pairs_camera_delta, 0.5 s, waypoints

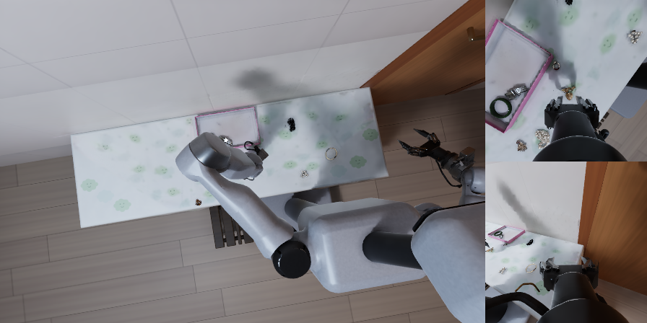R 710 -113 1067, -45 -60 66, 84 -54 8, 88. L 26 37 1257, -1 8 100, 68 74 -6, 42. Camera 1284, 0 -8 -100

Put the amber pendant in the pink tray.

L: position x=+0 y=+0 z=+16 rotation rx=+0.1 ry=+0.0 rz=+0.1 grip=-5
